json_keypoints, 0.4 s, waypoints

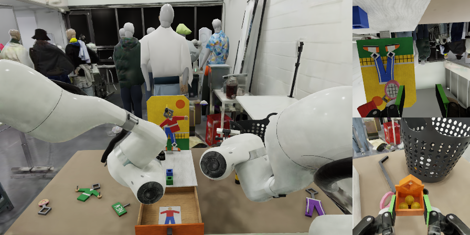R 455 -206 152, 84 -30 -45, -33 -94 0, 46. L 470 124 190, 97 14 -17, -15 99 -1, 51. Camera -309 -14 611, 94 1 -34, 1 -100 -2
{"right": {"points": [353.6, -170.0, 205.9, 466.0, -174.3, 152.5, 443.8, -236.9, 152.2]}, "left": {"points": [353.3, 106.2, 210.3, 465.0, 158.4, 189.4, 475.5, 88.6, 190.1]}}

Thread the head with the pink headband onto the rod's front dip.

{"right": {"points": [372.0, -91.0, 273.3, 477.6, -87.4, 214.9, 475.1, -113.9, 214.7]}, "left": {"points": [361.5, 193.8, 213.4, 447.1, 264.3, 155.6, 472.0, 198.7, 155.2]}}
